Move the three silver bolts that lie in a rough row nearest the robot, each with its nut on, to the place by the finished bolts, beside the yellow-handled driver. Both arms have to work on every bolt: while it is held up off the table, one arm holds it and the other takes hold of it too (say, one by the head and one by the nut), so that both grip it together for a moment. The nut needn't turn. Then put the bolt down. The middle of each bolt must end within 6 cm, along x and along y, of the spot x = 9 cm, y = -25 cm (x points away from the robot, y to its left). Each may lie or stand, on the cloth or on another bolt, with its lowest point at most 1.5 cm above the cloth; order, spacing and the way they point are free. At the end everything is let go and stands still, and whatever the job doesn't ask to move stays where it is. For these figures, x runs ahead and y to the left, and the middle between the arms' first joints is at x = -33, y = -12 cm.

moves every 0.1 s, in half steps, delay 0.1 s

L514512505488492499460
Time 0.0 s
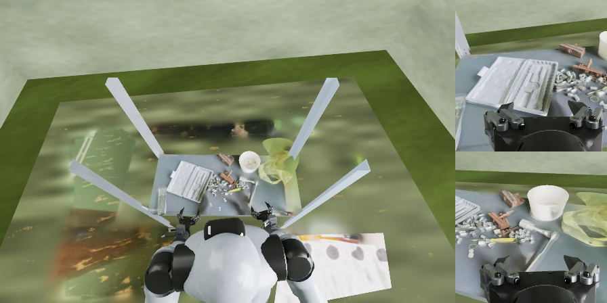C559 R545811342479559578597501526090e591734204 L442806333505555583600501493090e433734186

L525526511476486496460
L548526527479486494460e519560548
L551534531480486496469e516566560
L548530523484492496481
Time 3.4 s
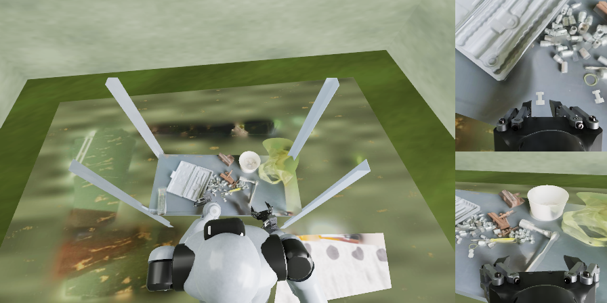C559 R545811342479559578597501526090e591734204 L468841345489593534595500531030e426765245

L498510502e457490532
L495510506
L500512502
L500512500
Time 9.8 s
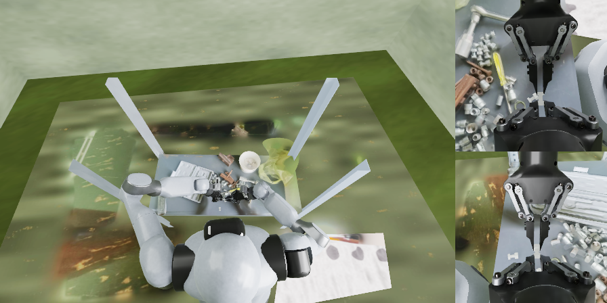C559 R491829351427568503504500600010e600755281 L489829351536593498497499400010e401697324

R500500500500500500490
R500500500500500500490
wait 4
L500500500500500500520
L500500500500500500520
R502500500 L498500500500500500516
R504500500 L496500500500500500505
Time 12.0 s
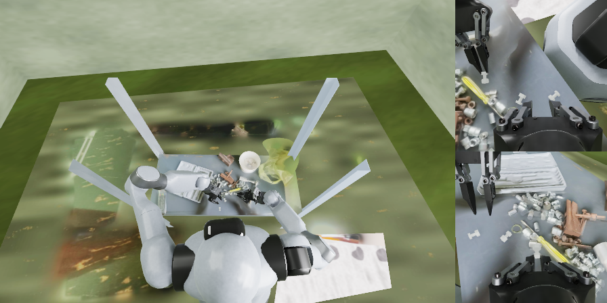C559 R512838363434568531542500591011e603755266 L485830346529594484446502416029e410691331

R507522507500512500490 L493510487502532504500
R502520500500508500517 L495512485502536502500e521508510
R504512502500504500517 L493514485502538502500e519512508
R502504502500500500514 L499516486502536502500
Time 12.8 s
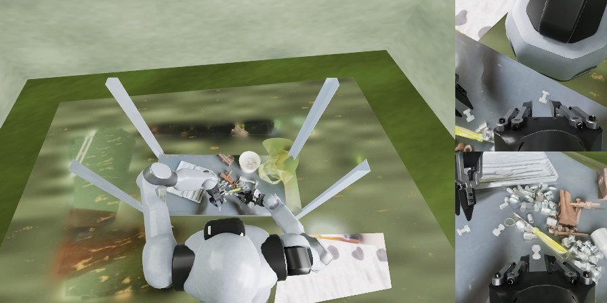C559 R513843364436569535548500588026e600757264 L484835341514596476412501453029e420692335

L501512494500520500500
L500514498500524502500
L500514498502524502500
L496512498502528502500e508522499
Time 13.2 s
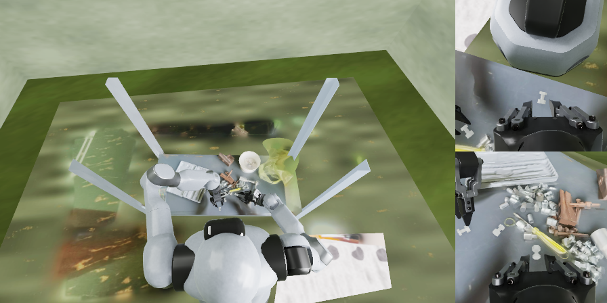C559 R513843364436569535548500588026e600757264 L484837340509596475405501469029e423695336

L496510498502534504500e506526497
L504506498500518500500
L506502501
hold
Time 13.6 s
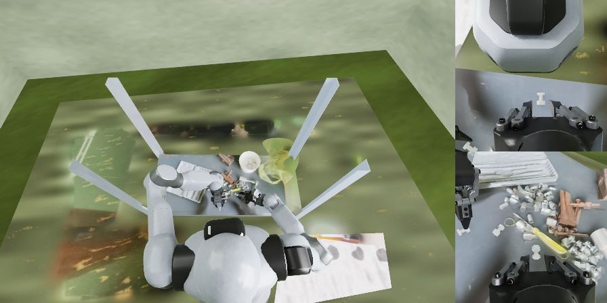C559 R513843364436569535548500588026e600757264 L484839340503597474401499485029e425698336

hold
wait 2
L498510500500502500500
L498520500
L500522498500504500500
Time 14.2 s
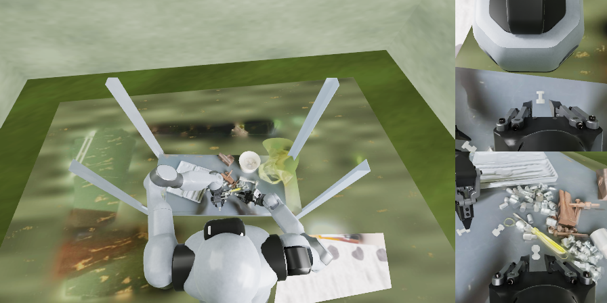C559 R513843364436569535548500588026e600757264 L483840340504597475401500486029e424699335

L498520498e495532489
L498514498500504502470e487532489
L502510498500500500470
L504504500500500500481
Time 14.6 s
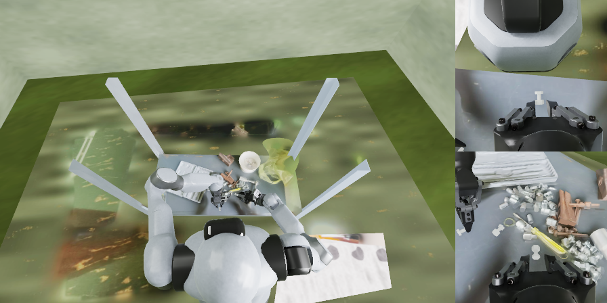C559 R513843364436569535548500588026e600757264 L483843340502597474401499488015e424704334

L500502500500500500490
L498502500500500500490
L498502500500500500490
R500490496 L500496500500482500490
R503480494500498500500 L500488502500466500490
R499470488500494500500 L500480502500462500490
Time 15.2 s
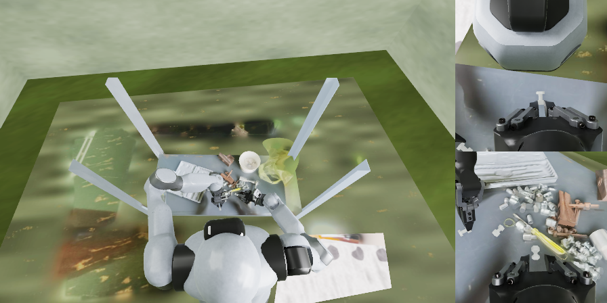C559 R513842364436569535548500588026e601757264 L483843341505597475402500480010e422704333

R494464481500494502500 L504474502500464500490e454506479
R484464476500494502500 L507470507500464500490e456508478
R479468472500492500500 L513472507498462498490
R473472469500492500500 L515474512498462498490
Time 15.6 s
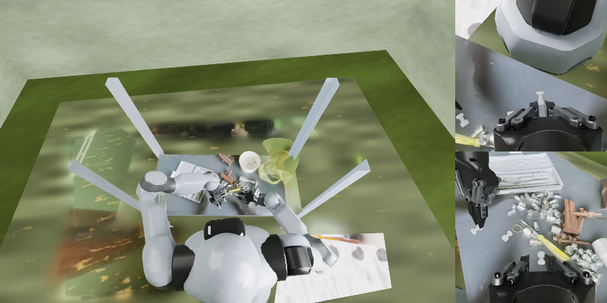C559 R512835361435568532544500590026e604755263 L484838342511597477411499454010e414705330

R469478467500492500500 L511478515500462500490
R467484465498492500500 L511480515500462500490
R467486467498492500500 L513482513498462500490
R465488468500492502500 L512484517500464498490
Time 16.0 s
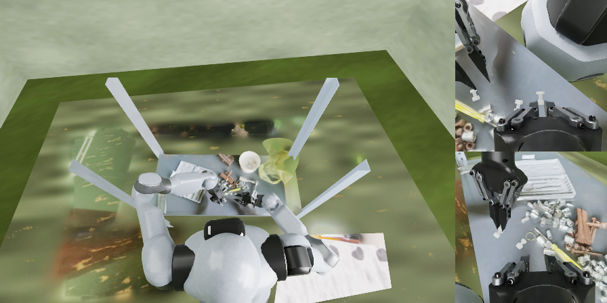C559 R507831356433569529540499592026e605754262 L486834346517597481428499431010e409705327

R467492471500492502500 L515484516500468498490
R474496477 L509488509498478500490
R474496483 L509490507500482500490
R475496485500496500500 L507492507500482500490e487514489
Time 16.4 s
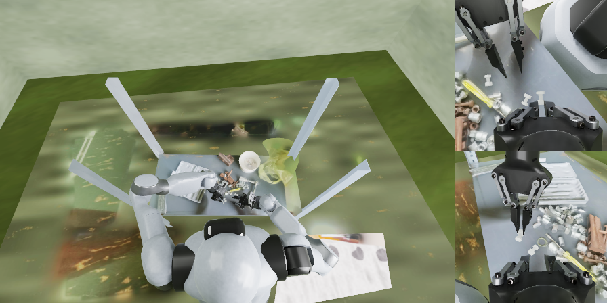C559 R502829352432568527536499593026e605754261 L487831349520597485443500418010e406706325

R477496486 L508494503498484498490e489514487
R481498490 L506494505498486498490
R481498492498496502500 L503494506500486500490
R487498493 L504496502500492500490
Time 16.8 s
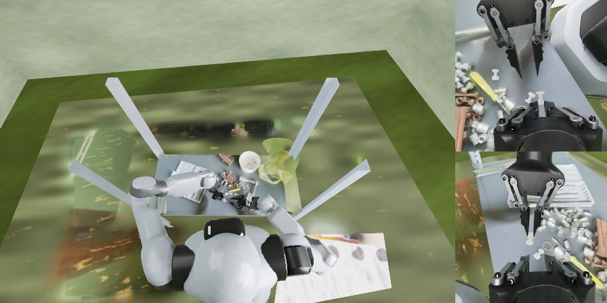C559 R499829350431568525534500594026e604755262 L488830351522597488453500412010e404707323

R488498497 L506494499500482500490
R482500496 L504492500500468500490
R484500496 L504494496498478500490
R492500497 L505498494
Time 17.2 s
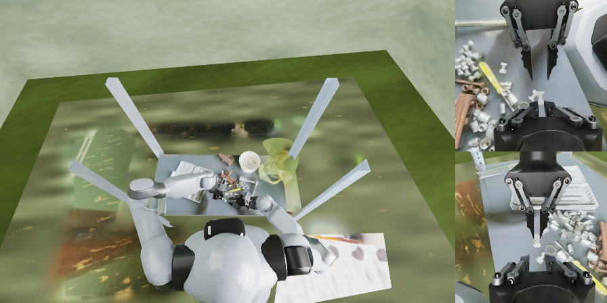C559 R496828349431568524533500594026e603755263 L488829352523597492467500406011e402709322

R496502498 L504498496
R496502498 L502498496
L502498496
L502500496
L502500496
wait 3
R492502503500498500500
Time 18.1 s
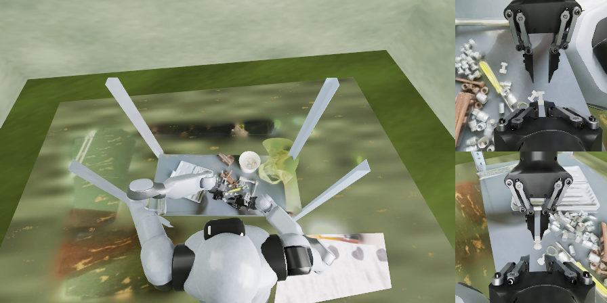C559 R496829349431568524533500594026e602756263 L489829352524597491468499405011e402709321

R487502507
R485502507
R487502505
R486502503
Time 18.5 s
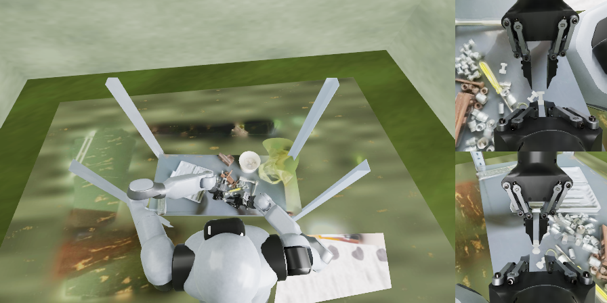C559 R493829351431568524532500595026e601757265 L489829352524597491468499405011e402709321

R486500503
R490500503500500500474
R494500503502500500474
R498500502500500500484
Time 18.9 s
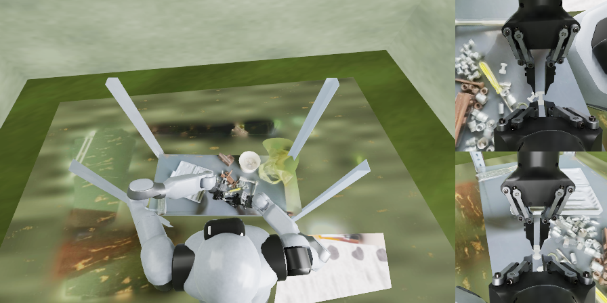C559 R491829351431568523532500595013e599758266 L489829352524597491468499405011e402709321

R500500500500500500490
R500500500500500500490
R500500500500500500490
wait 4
L500500500500502498520
L498500500500502498520
R502500500 L496500502500500500516
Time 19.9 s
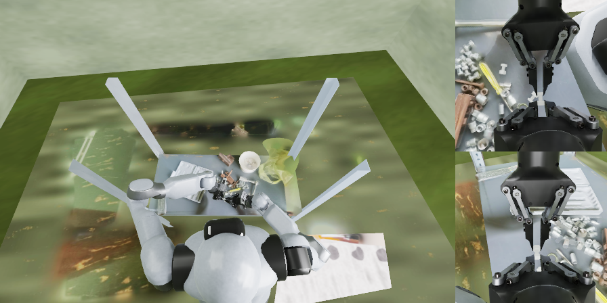C559 R491829351431568523532500595010e599758266 L489829351525597491467499405019e402709321

R502500498 L489500505
R524500500500502500490 L485502509502508502500
R546502503500506500490 L481502512502516502500
R565506517500508498490 L484508519502524502500
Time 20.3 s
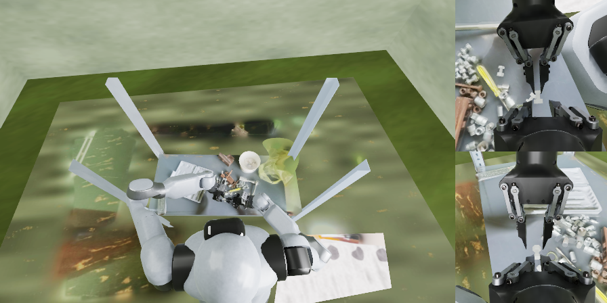C559 R494829351431568524533500594010e600757265 L489829351524596489463499407029e402708322

R566506527500510500490 L492512519502528502500
R560506528500510500490 L494512520504522504500
R560514528500508498490 L496514518504522504500
R561518534500508500490 L503516514502528502500
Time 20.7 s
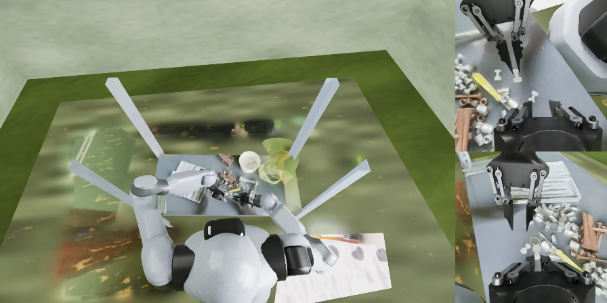C559 R505831356433568529539500592010e604754263 L489830353522597486446499416029e407707325

R559518534498510500490 L503516514502524502500
R549522531498508498490 L501516514504520502500
R538524526500506500490 L499514512504520502500
R534524523500506500490 L499512510502516502500
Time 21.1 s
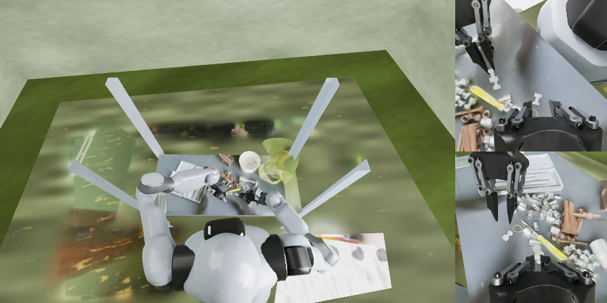C559 R515835362435569532544500590010e605754263 L491833354519597483432500427029e413707328

R526520517500506500490 L497510512502512502500
R519512516 L495510510502510502500
R511508511 L495506508502506502500
R507508507500504500490 L495510508502510502500
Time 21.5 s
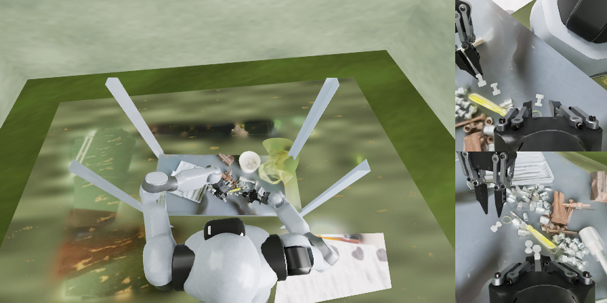C559 R520839365436569534546500589010e605754264 L491835354517597481425500433029e416708330

R504510504 L497514508502516502500
R504514502 L497516508502518502500
R506514503500502500490 L495516508502516502500e512518499
R502508502 L493512507502510502500e504518496
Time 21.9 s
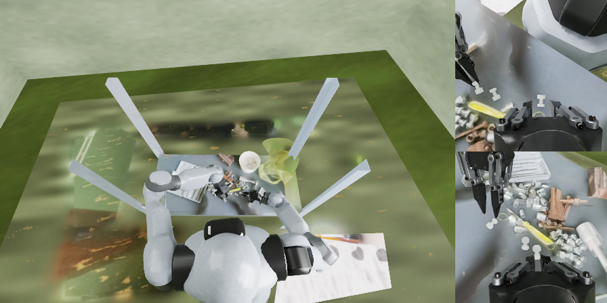C559 R521841366436569535548500588010e604755264 L492837354514597480418500443029e420708331

R500508502500502500517 L499510506502508500500
R500508500500500502517 L499510508502512500500
R500504500500500502514 L497508508502508500500
L493504507
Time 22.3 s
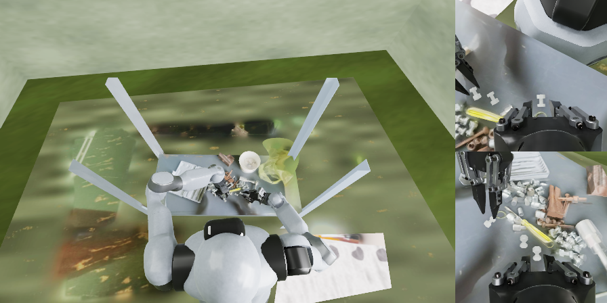C559 R521843366437569535548500588024e603755264 L492838354512597479414500450029e421711331

L493502505
L495502506
L493502505
L493502505
L493502505
L493502507
L493502507
L495502506
L495502506
L495502506
L498500504
hold
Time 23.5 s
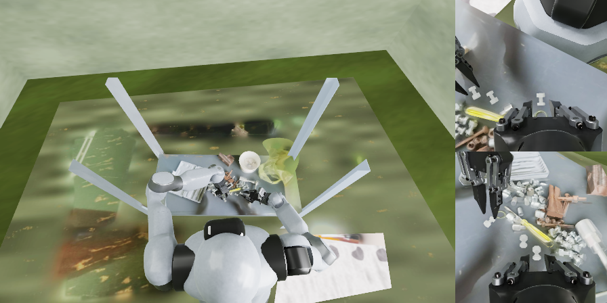C559 R521843366436569535548500587026e603755264 L492839355512597480413500450029e421711331

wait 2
L498510502
L496518502
L498522498
L500520498
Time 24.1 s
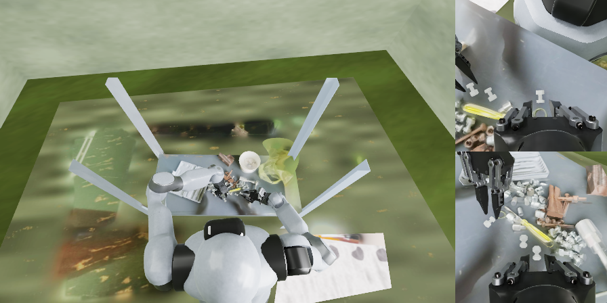C559 R521843366436569535548500587026e603755264 L491841356512597480414500449029e422712331

L502514498498500500471
L502510498498500500471e501520492
L502506496500500500481e499518492
L504504496500498500490
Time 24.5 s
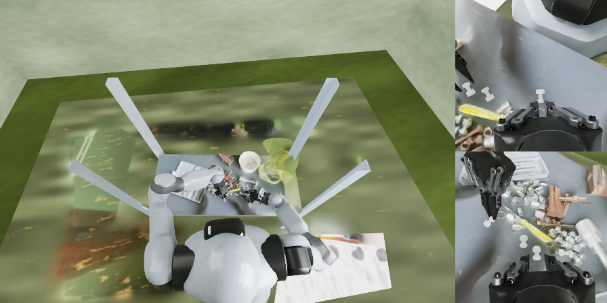C559 R521843366436569535548500587026e603755264 L491843356511597480414500450010e423714330

L500504496500500500490
L500504496498500500490
R499480494500496500500 L500494496498484500490
R495462485500494500500 L500484496500468500490
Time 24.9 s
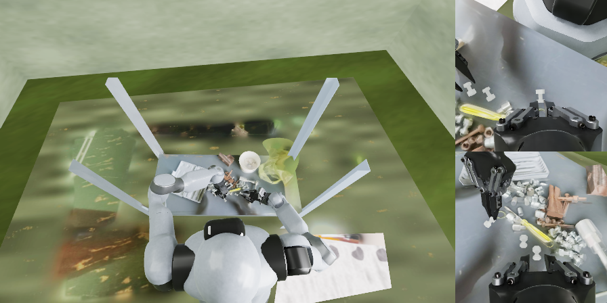C559 R521842366436569535548500588026e603755264 L491843356512597480415500447010e421715329

R482454476502492498500 L501474492500466500490
R464456462500490500500 L507468491498468498490
R463466466500490500500 L509470493498476498490e467502485
R457476464502490500500 L503470492500478498490e466502480
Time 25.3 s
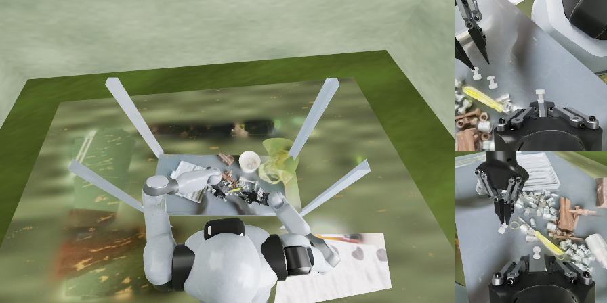C559 R516834361434568531544500590026e606753262 L490839356515597483430499429010e415714327

R450482459502490500500 L505470486500474498490
R452486461500492500500 L503474486498476498490
R456490474500494500500 L505478486498480498490
R460494478500494500500 L503482488500482498490
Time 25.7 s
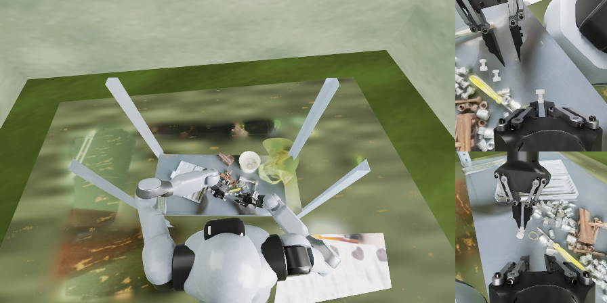C559 R507830354432568528538500592026e606753261 L489834354518597486443499418010e409714324

R464494480500494500500 L505484486500486498490
R471494487502494500500 L505486488498488498490
R477496490 L505488490498490498490
R481498490 L503490494500492498490
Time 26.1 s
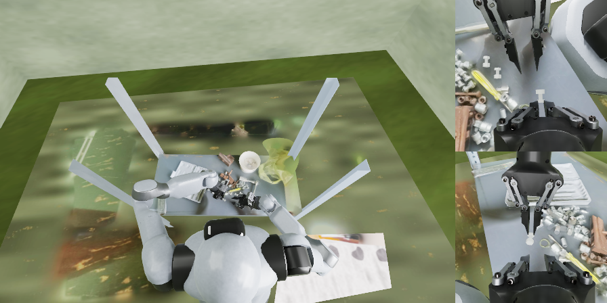C559 R501829350431568526535500594026e604754261 L489831353519597488452499412010e405713322

R488500495 L505494494
R490502495500496498500 L504494496500490498490
R488502497 L504492496500484498490
R484500498 L505492494498482498490
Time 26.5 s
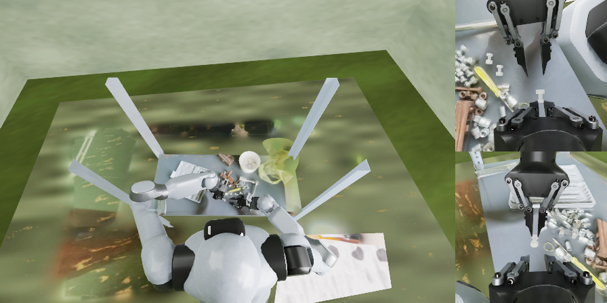C559 R498829349431568525534500594026e603755261 L488830352520597490458500409010e403714320

R484500496 L507492495498482498490
R488500497500498500500 L506494497500488500490
R494500499 L506496497
L506496497
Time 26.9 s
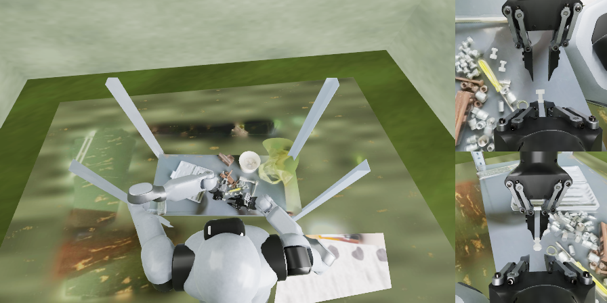C559 R496828349431568524533500594026e602756262 L488829352521597492468499405010e401715318

L506498499
L506498499
L504498498
L504498498
L504498498
L504498498
L504498498
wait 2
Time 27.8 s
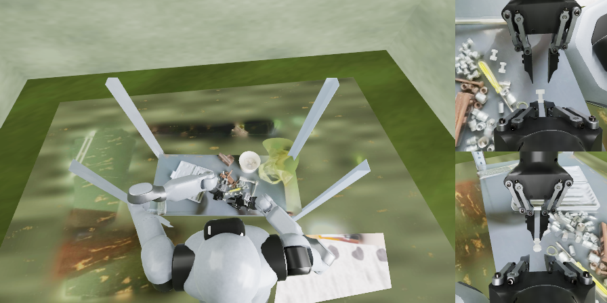C559 R496829349431568524533500594026e602756263 L489829352521597492468500405010e401715318

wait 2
R494502503
R489504507
R487504507
R494504503
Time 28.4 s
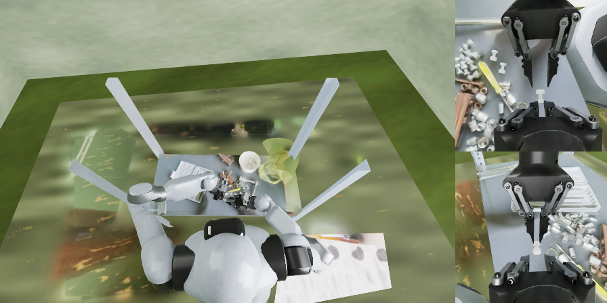C559 R494829350431568524533500595026e601756263 L489829351521597492468499405010e401715318

R492502503
R489502505
R491500505500498500474
R496502504500498500474
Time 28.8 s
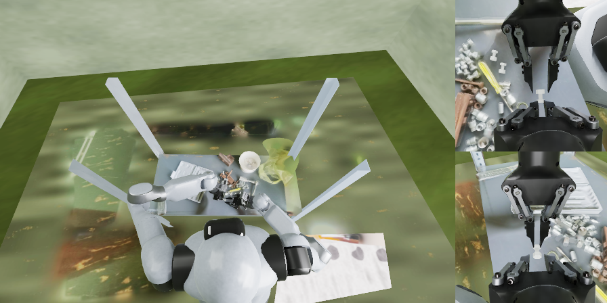C559 R492829350431568523532500595021e600757264 L489829351521597492468499405010e401715318

R500502502500500500484
R500502500500502500490
R500500500500500500490
R502500500500500500490
